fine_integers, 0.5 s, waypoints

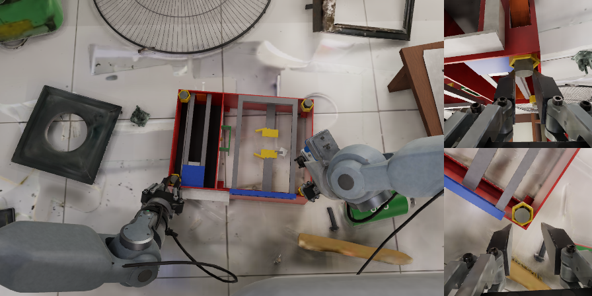R 330 -142 145, 13 6 -99, 49 -87 1, 30. L 363 169 110, 66 -17 -73, 27 96 2, 17. Camera 105 62 1183, 30 -1 -96, -2 -100 0
32996,-14170,14460,-30061,-7879,-2281,3019,36331,16901,11043,3341,23729,-1039,1666

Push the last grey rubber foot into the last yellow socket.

32954,-14179,14444,-30107,-7769,-2229,3048,36191,16985,10818,3346,23799,-1073,3028
